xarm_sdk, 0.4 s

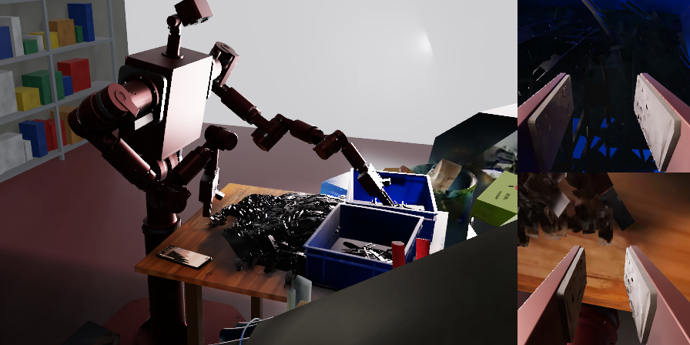R 123 1 53, -10 -2 -99, 27 -96 -1, 22. L 709 218 81, 64 -1 -77, 10 -99 10, 35. Camera 923 -1679 872, -32 88 -34, 94 34 0
right.set_servo_cartesian([122.9, 0.6, 53.0, -179.5, 5.8, 15.5])
right.set_gripper_position(249)
left.set_servo_cartesian([708.7, 217.8, 81.0, 172.3, -39.3, 10.8])
left.set_gripper_position(404)

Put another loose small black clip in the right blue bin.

right.set_servo_cartesian([115.5, -0.6, 17.3, -180.0, 5.8, 15.9])
right.set_gripper_position(210)
left.set_servo_cartesian([700.1, 217.7, 98.0, 172.3, -39.3, 10.8])
left.set_gripper_position(392)
